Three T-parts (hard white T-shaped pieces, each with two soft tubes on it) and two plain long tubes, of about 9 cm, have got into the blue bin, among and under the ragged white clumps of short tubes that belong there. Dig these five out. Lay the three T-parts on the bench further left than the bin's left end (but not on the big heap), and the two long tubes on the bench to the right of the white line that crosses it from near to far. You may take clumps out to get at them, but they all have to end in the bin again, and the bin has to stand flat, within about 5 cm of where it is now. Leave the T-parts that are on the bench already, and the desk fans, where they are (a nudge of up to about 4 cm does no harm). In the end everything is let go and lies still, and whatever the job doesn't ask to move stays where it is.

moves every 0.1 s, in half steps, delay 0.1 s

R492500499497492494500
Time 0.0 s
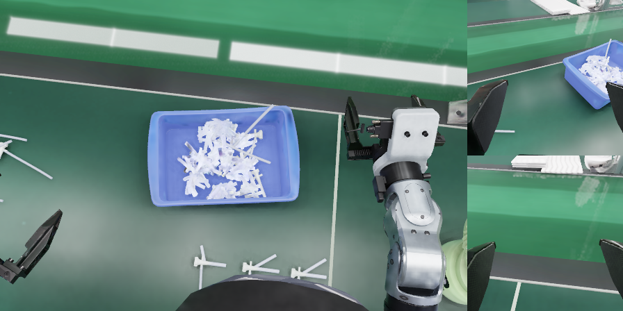C576 R553649308498529596600501502082e550642220 L444630272550526583586497449082e450639208

R486500498496484486500
R469502494492466473500
R456500492489452463500
R446500492485442456500
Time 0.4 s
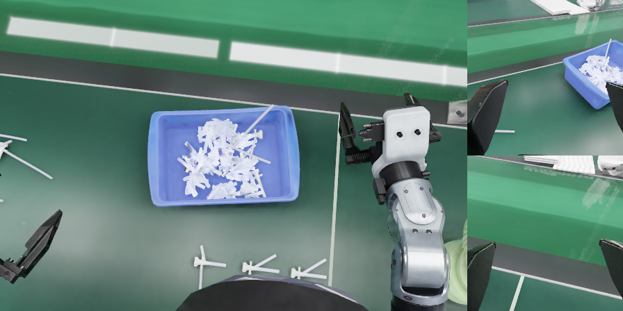C576 R549649307486534593597489519082e556640221 L444630272550526583586497449082e450639208

R442502488483438452500
R441506486483436450500
R445510486481438450500
R447510486481438450500
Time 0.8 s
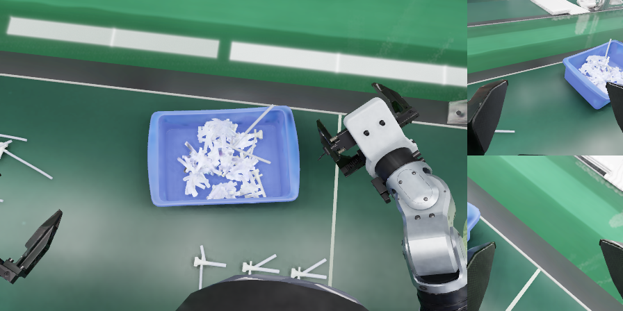C576 R537649306463550578575466557082e566633228 L444630272550526583586497449082e450639208

R454514487480440448500
R456514486480440448500
R458514486480440448500
R460512488480440448500
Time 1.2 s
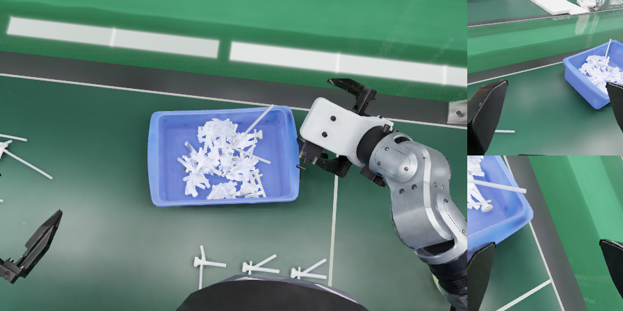C576 R526650303454570554533457584082e569623240 L444630272550526583586497449082e450639208

R462512489482440448500
R464510491482442448500
R465510493484442448500
R463510493485442450473
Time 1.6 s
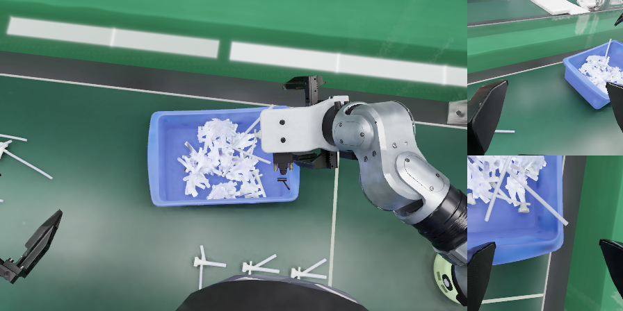C576 R517651300462588529485463592082e564613252 L444630272550526583586497449082e450639208

R465512497485442450473
R472512500485450456460
R480510503488458461470
R491504505492472473471
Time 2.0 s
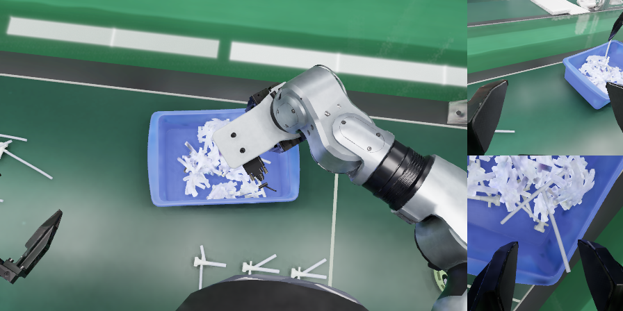C576 R510654298481598509445481581032e553607260 L444630272550526583586497449082e450639208

R495498509495480482484
R502492512499492492492e481476509
R502490514e493480505
R502488512
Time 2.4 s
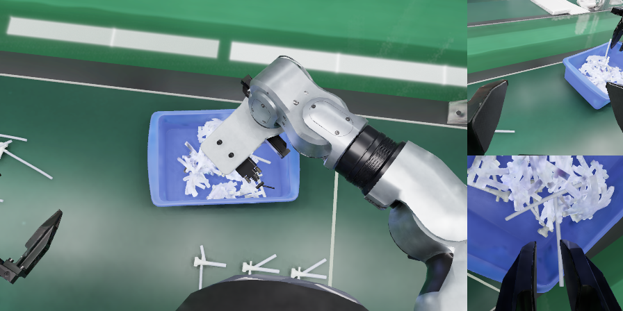C576 R509655297490599505435489575017e547605262 L444630272550526583586497449082e450639208

R500488512503506504500
R498486512503506504500
R498484514505506505500
R497488510503506504500
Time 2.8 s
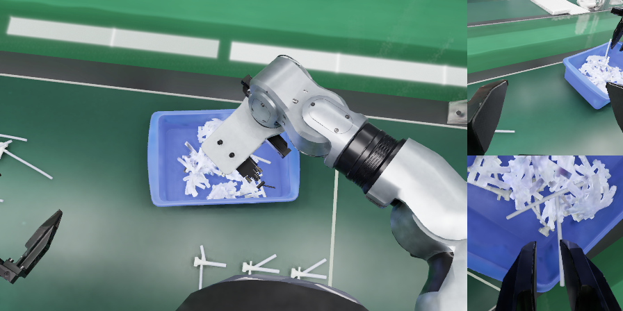C576 R509655298489599505435489576017e547604262 L444630272550526583586497449082e450639208

R497490507
R498494502
hold
hold
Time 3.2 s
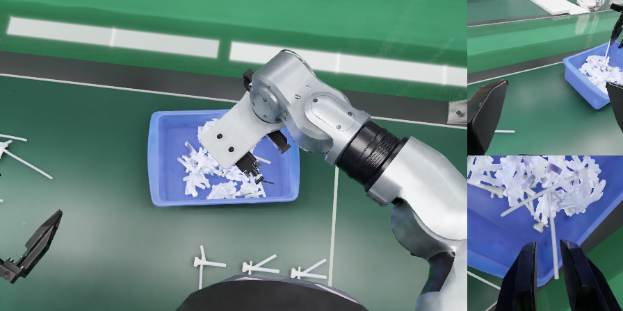C576 R509654299488599507437487576017e548603262 L444630272550526583586497449082e450639208

hold
R498510502507500507500
R495518505514500512500
R491528505518500515500
R489530508518498513500
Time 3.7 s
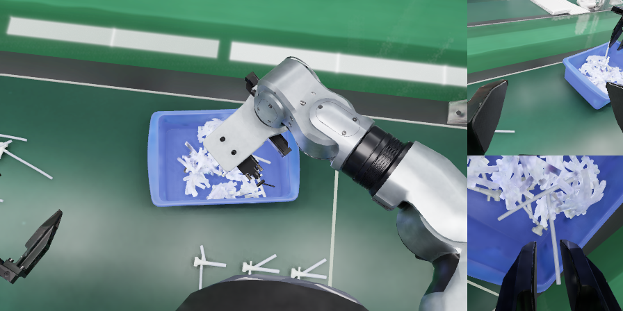C576 R508657299482598511439480576017e549605261 L444630272550526583586497449082e450639208

R493532509513498508500
R495532507506498501500
R497530505
R498530502
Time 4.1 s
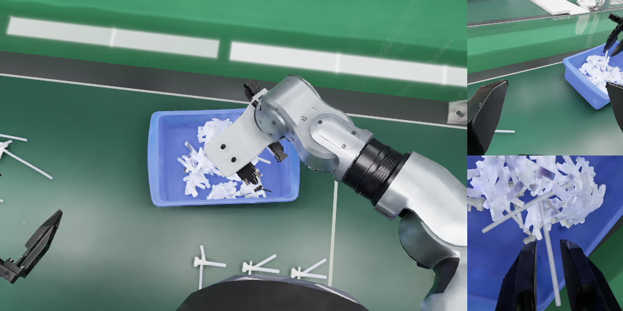C576 R507661300479596516439474575017e550608260 L444630272550526583586497449082e450639208

R502520502
R502512500
R500506500
R500506498
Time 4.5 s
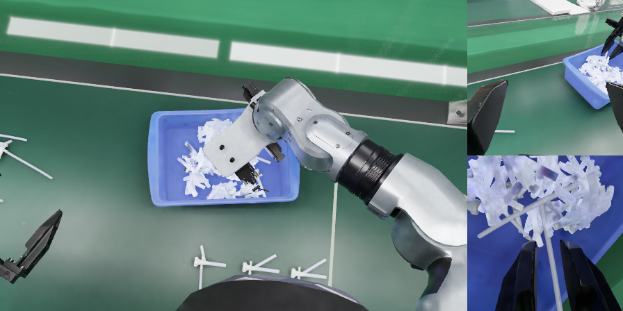C576 R507663301479596516440474575017e549609260 L444630272550526583586497449082e450639208

R500506498502498500484
R502504498502500500484
R500502498500500500494
hold
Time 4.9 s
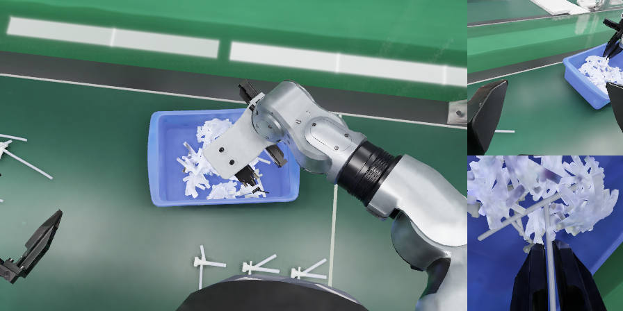C576 R507664300479596517439474575005e549610260 L444630272550526583586497449082e450639208

hold
hold
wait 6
R500484500 L510504503501510506500
R500468500 L523508505502518512500
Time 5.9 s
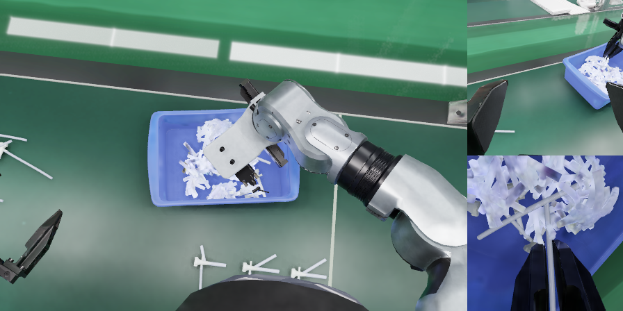C576 R507664300480597516439474575004e549609260 L445630272551526582585497448082e449639208

R498444500 L548514509503538524491
R496428499496500503497 L564522511503554534491e467478497
R514432488490500501497 L579526515504568542487e454470505
R529442478484500502497 L587530515506572544492
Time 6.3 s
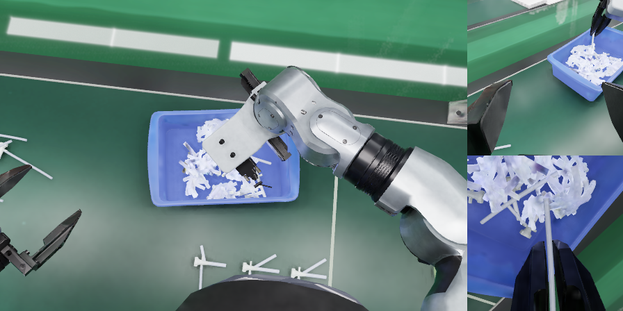C576 R508654300480597515439476575004e552605260 L454634274566537566567512426071e445637210

R568466456474500500497 L591528517508574541488
R590482438466498501497 L587532515507574546492
R612492423460496502497 L587534512505574546488e441456567
R615496414460494502497e582472454 L585536512503572546491e443444579
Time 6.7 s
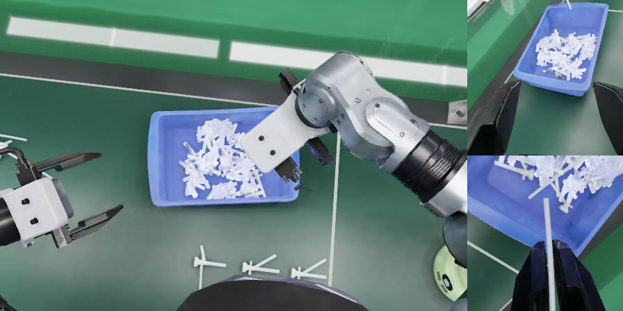C576 R525650292482598497441492580004e562601257 L469638277577553535522529407057e437631219

R613494417460494502497e572468453 L585536512502572544488
R613500415458496502497 L587534513504572540492
R589514428460496504497 L580538510502570544488
R577524446466500503497 L578544509501570546491e521450628
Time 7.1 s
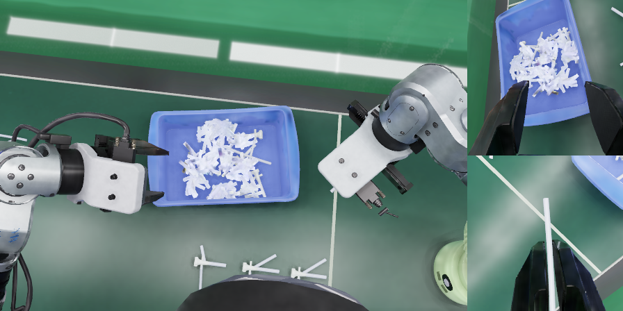C576 R545650278482595474440511579004e572599250 L484642280569572505472533410043e433623238

R546554467472498500497 L574546507499572549488e547458628
R533580477472500500497 L570550506497570551492
R516584487478502499497 L569552504497570551488
R516574496484504498497 L564548511502568552491
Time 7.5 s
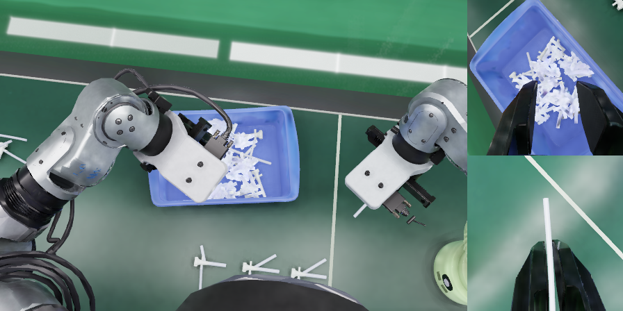C576 R549662273482589458438523575004e570604251 L499647282545587481429521433028e444617259

R512554498492504499497 L553538516505560546490
R510542499 L543532518504552542494
R512522498500504498514 L530524512502538530495
R508512499500502498513 L522512509501528520500
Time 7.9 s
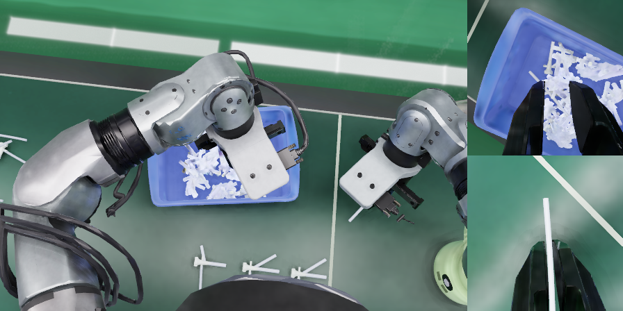C576 R550669273482588455439525575006e565609254 L509654284514595474408503461018e460612271

R510488501500500498510e501478506 L509502509501514508500
R510470503e507464507 L509492507502506502500
R513444504 L507488507e503472506
R516432500 L509484507e503466508
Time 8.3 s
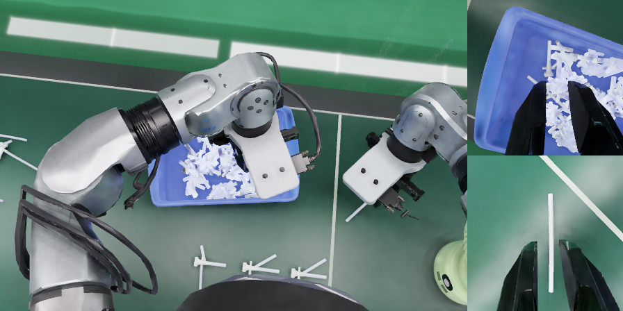C576 R551665275483588456438525574016e565605255 L509656284507596472406497467017e465609273

R518438501 L509486507
R516454498 L509488505
R511480492494502501500 L509488507
R509492495 L507488505e503480504
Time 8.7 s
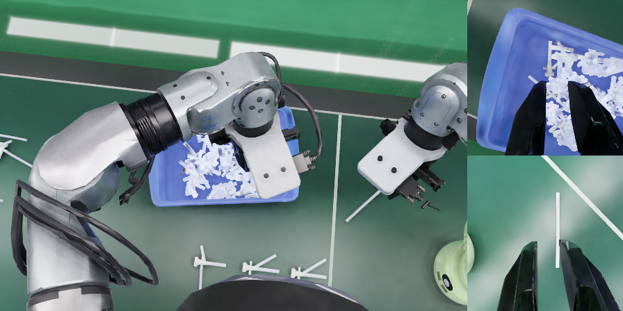C576 R553655276483588456438525574016e566598255 L509655285507596473406498467017e465606274

R507500495 L505492503e502482502
R504500501
R504498501 L498504498
R504498501
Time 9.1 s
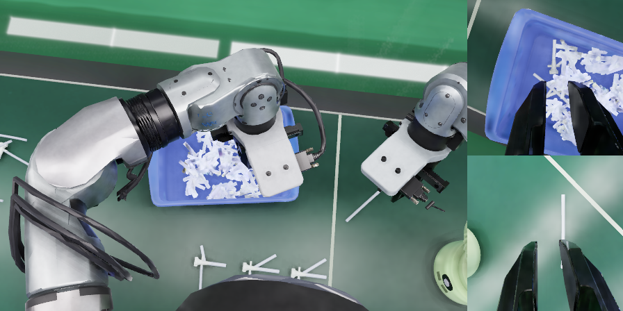C576 R553655275483587454438527574016e566597255 L510654285509596473406499467017e465604274

R504498501
hold
hold
hold
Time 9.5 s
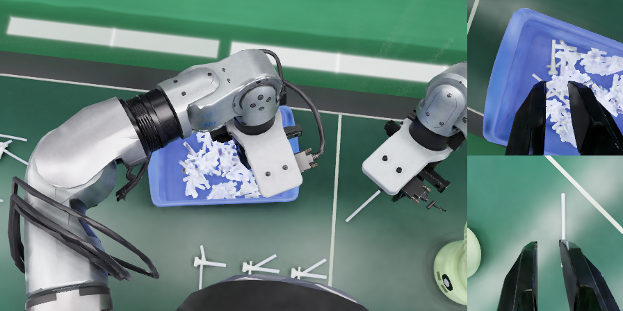C576 R554655275483587454439527574016e566597255 L510654285508596473406499466017e465604274

hold
L499512504508500503500
L497524507517498506500
L493538509522496509500
L493544509522496511500
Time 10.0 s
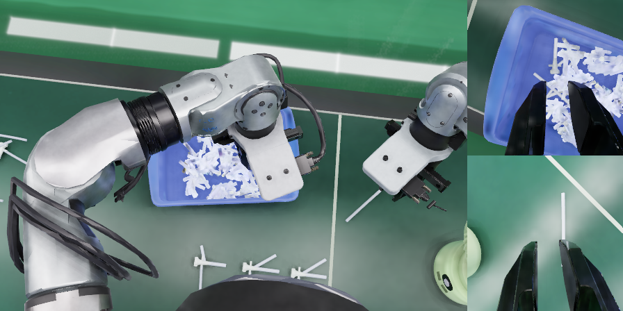C576 R554655275482587455439526574016e566597255 L510657286507598480406500466017e465604274

L494552503515498508500e506504501
L498554500509500505500e508508501
L497548496
L500540498
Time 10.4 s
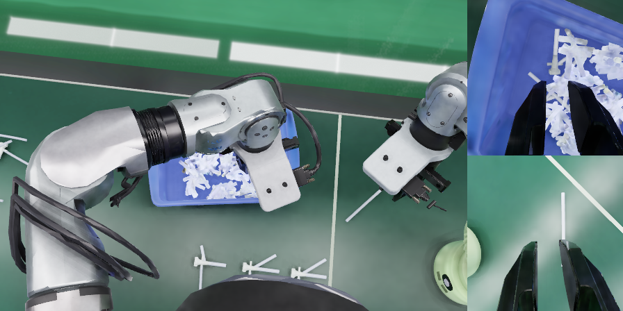C576 R554655275482587455439526575016e566597255 L509665286505599486406499465017e465605274

L498532498
L498528498
L498520498
L496514501
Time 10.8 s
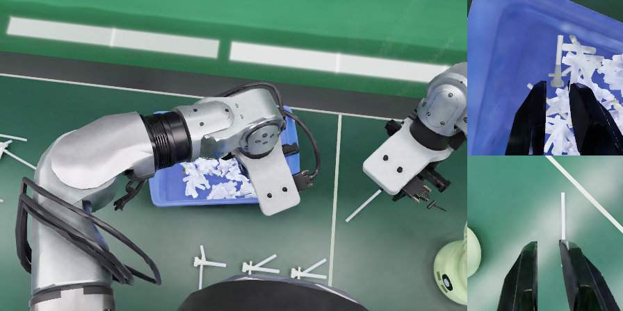C576 R554655275482587455439526575016e566597255 L510668285505599486406500465017e466607274

L494510501
L494510501
L494510501500500502483
L494510501500500502483
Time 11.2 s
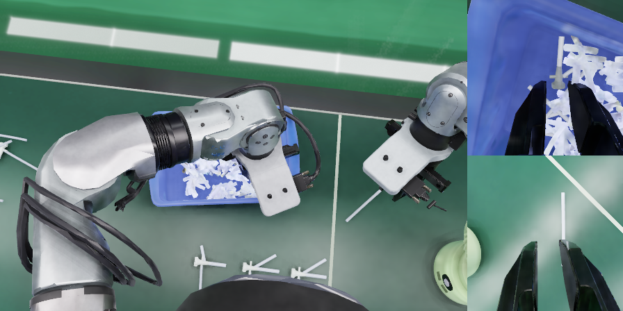C576 R554655275482587455439526575016e566597255 L510669285505599486406500465007e467608274

L496506501500500502494
L496506503
L494506503
L497506505
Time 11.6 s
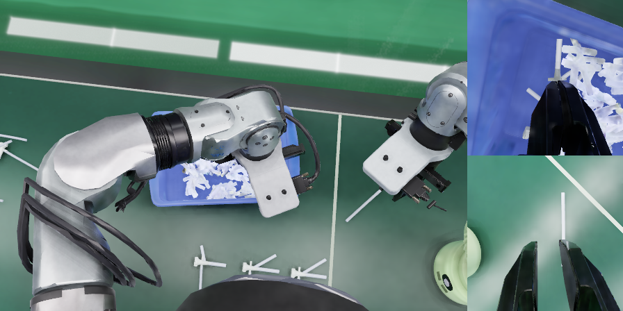C576 R554655275482587455439526575016e566597255 L510669285505599485406500466000e467608273

L497506505
L494506503
L496506503
L496506503
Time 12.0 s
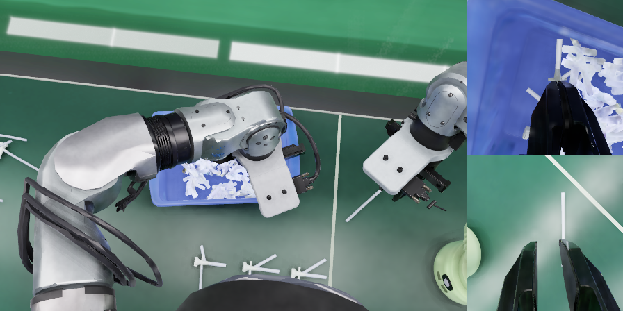C576 R554655275482587455439526575016e566597255 L510669285505599485406499466000e467608274

L496506503
L494506503
L496506503
L495506505
L496496503
L498488502
L498482502
L500476502
L504482501500500498515
L506488499500500498515
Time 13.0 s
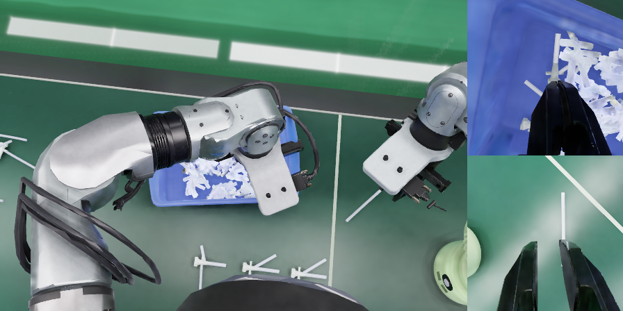C576 R554655275482587455439526575016e566597255 L509667286504599487406499465003e466607274

L504492499500500498512
L504492499
L504492499
L506494499
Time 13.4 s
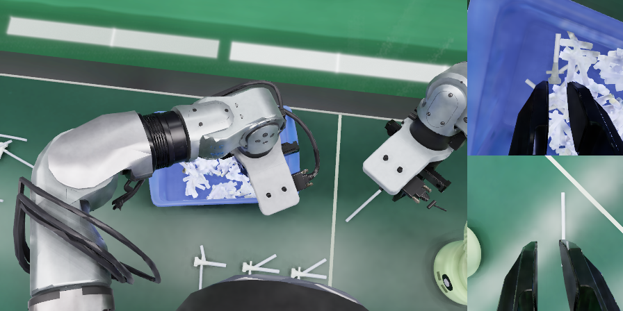C576 R554655275482587455439526575016e566597255 L509667286504599487406499465015e466606274

L504494499
L500506500
L496518501
L494526501
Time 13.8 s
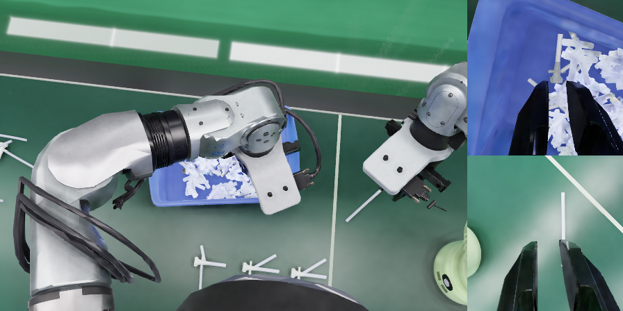C576 R554655275482587455439526575016e566597255 L509666286505599486406500465015e466607274

L494532499
L495532497
L492534497
L488528500
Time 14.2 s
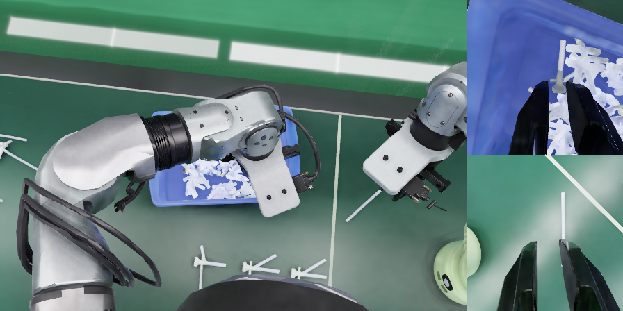C576 R554655275482587455439526575016e566597255 L510670285507599486406501466015e466608273

L486524500
L486520498499498506500
L486520500501498506500
L486520500501498506500
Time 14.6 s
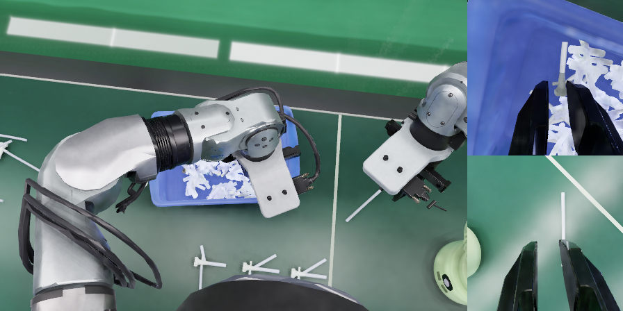C576 R554655275482587455439526575016e566597255 L511670285507599486406502466015e467609273

L486520500
L486520500
L486518498
L486518500
L486518498
L486518498
L486518500
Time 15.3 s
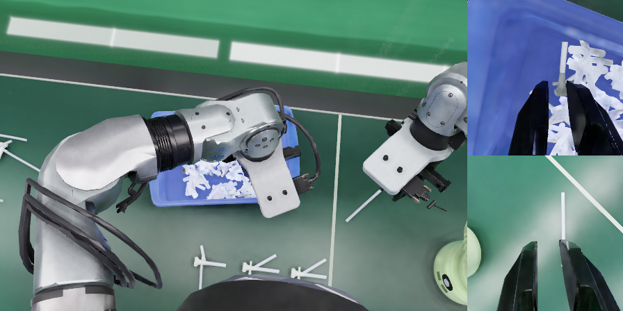C576 R554655275482587455439526575016e566597255 L511670285507599486406502466015e467609273

L486518500
L486518498
L486518498
L486518498499498504485
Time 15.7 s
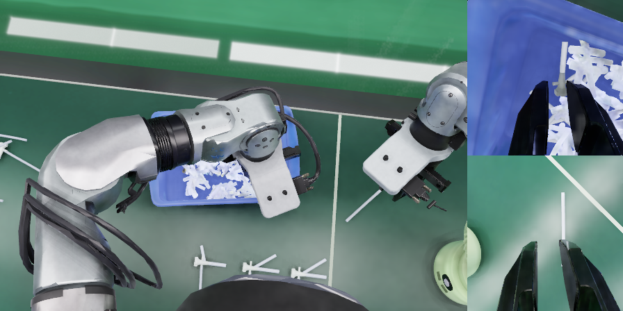C576 R554655275482587455439526575016e566597255 L511670285507599486406502466015e467609273

L486518500499498504485
L486520500499498504490
L486520500499496504490
L486520498501496506490
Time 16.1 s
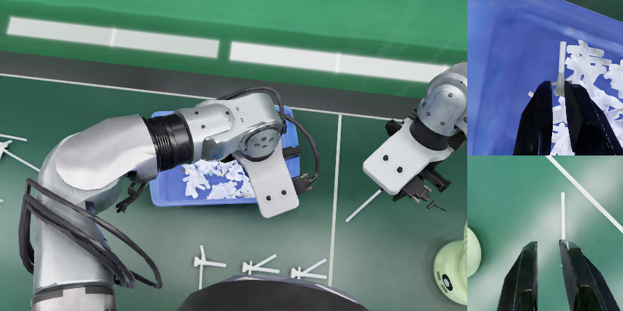C576 R554655275482587455439526575016e566597255 L510670285507599486406501467011e467609273

L486520498501496506490
L486520498501496506490
L488518500
L486518500
